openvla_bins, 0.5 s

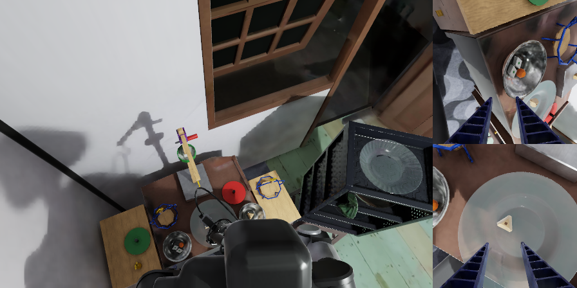R -21 400 1217, -38 12 92, 63 -70 35, 46. L -176 549 1121, -6 -13 99, -12 -98 -14, 34. Camera 1342, -1 -46 -89

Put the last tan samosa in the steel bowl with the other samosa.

113 132 164 129 128 124 116 128 128 128 128 128 128 85
